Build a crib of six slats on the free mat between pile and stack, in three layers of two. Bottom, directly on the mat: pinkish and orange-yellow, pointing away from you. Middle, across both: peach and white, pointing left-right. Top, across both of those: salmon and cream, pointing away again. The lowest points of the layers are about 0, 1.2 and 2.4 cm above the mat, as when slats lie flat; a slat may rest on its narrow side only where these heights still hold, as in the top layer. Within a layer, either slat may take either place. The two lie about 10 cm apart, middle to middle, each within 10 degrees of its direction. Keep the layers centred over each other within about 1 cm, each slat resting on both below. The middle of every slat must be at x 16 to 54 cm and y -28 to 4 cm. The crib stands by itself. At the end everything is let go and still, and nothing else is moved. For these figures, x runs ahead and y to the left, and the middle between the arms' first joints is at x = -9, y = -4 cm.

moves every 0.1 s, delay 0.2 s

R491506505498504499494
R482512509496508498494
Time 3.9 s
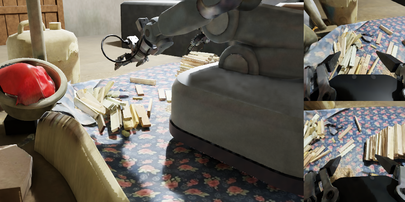C520 R549576629455583532561502579102e671497597 L473577563454560566582499558101e550499440

R468521517493514497486e451553503
R459529521491518495489e434555516
R453532526491520494481
R453535524490522494486
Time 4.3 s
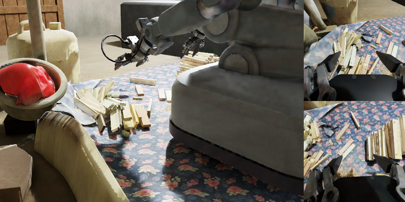C520 R542582633464588531573506569091e658510595 L473577563454560566582499558101e550499440

R458539522489524493478e417536505
R462541522488525493484e420522515
R467541522488525492478
R471542517488525492485
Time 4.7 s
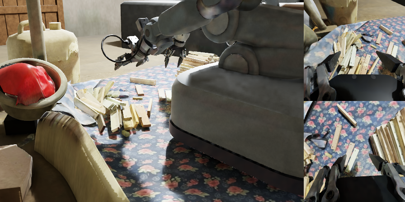C520 R525597641481595525591507540068e627528597 L473577563454560566582499558101e550499440

R481537513489521493482e446498519
R488531509491518494489e461492526
R497517510496509495493
R499506503499502498500
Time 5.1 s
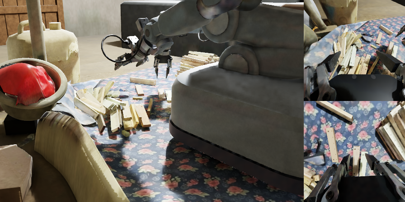C520 R514612646496599512600503508046e602531602 L473577563454560566582499558101e550499440

hold
hold
hold
hold
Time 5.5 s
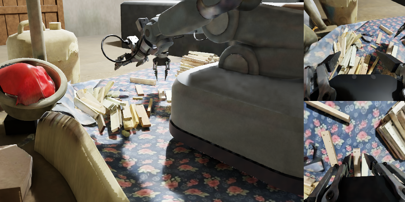C520 R514615647499599510600500504042e597530606 L473577563454560566582499558101e550499440

R500509498
R500518498
R502528496e500495513
R502531497e499494516
R504524503
R502517502
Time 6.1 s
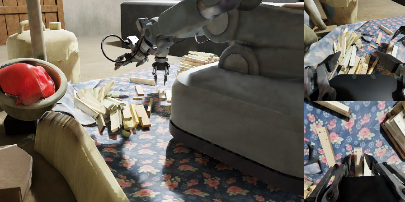C520 R513622646498599510600502503042e597529607 L473577563454560566582499558101e550499440

R500509502500499499460
R499503500500499500460e499497506
R499499501500500500469e500498506
R500499502500500500470
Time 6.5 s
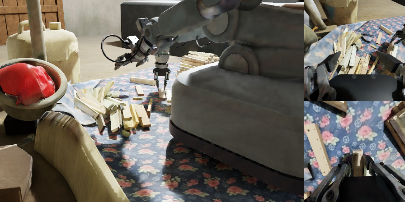C520 R514629646499599510600500504031e596528609 L473577563454560566582499558101e550499440

R500499502500500500470
R500499502500500500470
R500495502
R499490501
R499484501
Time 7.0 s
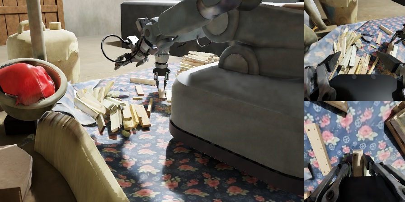C520 R514628646499599510600500504030e597528610 L473577563454560566582499558101e550499440

R499482501e507495511
R500489501e505495511
R499495503
R499498501
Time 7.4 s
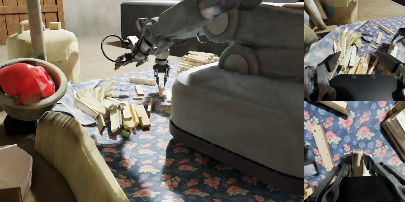C520 R514623646499600510600500504030e598527612 L473577563454560566582499558101e550499440

R499498501
R499498501
R499499501
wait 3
R493499492500493500490
R487500483500486500490
R478500471500477500490
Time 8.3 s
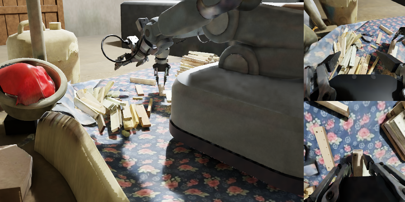C520 R513622646499599510600500506030e598527614 L473577563454560566582499558101e550499440

R473499464500471501490e488492514
R470498461500470501490e485489519
R474499465501469500490
R477504470501474500490
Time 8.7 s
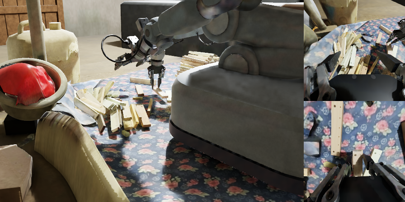C520 R505623634495600509593501538030e595525616 L473577563454560566582499558101e550499440

R482509474500479500490
R492515487500489499490e483489514
R498517497500497499490e485488516
R502511506
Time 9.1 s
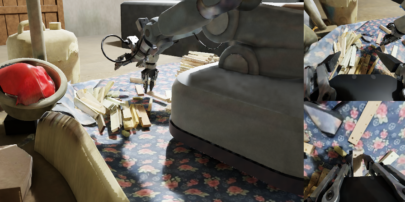C520 R496625622492599506575502566030e589523619 L473577563454560566582499558101e550499440

R503505504
R501501501500500500514e495491511
R500500501500500500512e493489514
R500499505502499500510
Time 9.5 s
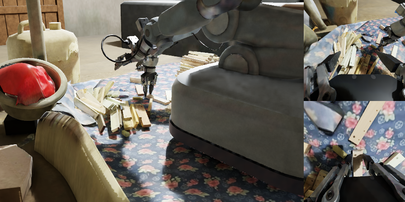C520 R496628622493600506574501567030e586520623 L473577563454560566582499558101e550499440

hold
hold
hold
hold
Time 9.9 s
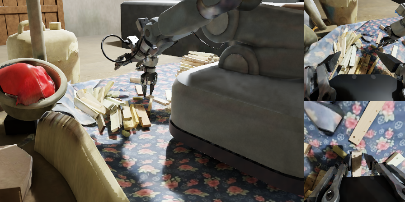C520 R496628622493599508574500567041e585517626 L473577563454560566582499558101e550499440

hold
R500490500
R500480500
R505471502497511499500
R510467503495522498500e511494512
R525478507494527498500e524496512
R537488511495526499500
